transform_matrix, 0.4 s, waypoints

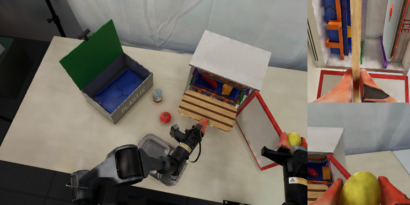R 217 -327 358, 94 -16 -29, -16 -99 2, 41. L 316 -114 136, 88 -47 -6, 6 -1 100, 7. Camera -19 33 970, 42 7 -90, 17 -99 0
right matrix: 0.293 -0.162 0.942 0.217 -0.029 -0.987 -0.161 -0.327 0.956 0.020 -0.294 0.358; gripper: 0.041
left matrix: 0.472 0.065 0.879 0.316 0.881 -0.011 -0.473 -0.114 -0.021 0.998 -0.062 0.136; gripper: 0.007

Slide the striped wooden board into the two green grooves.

right matrix: 0.294 -0.162 0.942 0.217 -0.030 -0.987 -0.161 -0.327 0.955 0.019 -0.294 0.358; gripper: 0.036
left matrix: 0.480 0.051 0.876 0.332 0.877 -0.010 -0.480 -0.119 -0.016 0.999 -0.050 0.139; gripper: 0.000
